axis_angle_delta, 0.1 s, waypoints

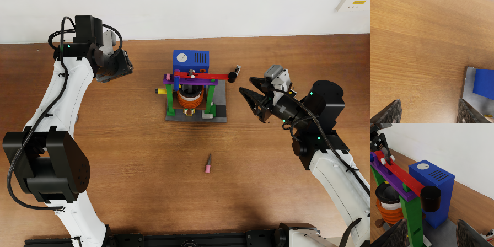R 387 -149 248, 71 66 -23, 68 -73 2, 42. L 514 206 155, 46 -23 -86, 13 -94 32, 53. Camera 70 30 787, 37 -2 -93, -3 -100 1

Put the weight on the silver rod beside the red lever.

right position: 0.1 0.1 0.0; rotation: -0.29 0.90 -0.32 0.9; gripper: 4.2
left position: 2.4 3.7 -3.7; rotation: 0.92 0.00 0.40 8.8; gripper: 5.3
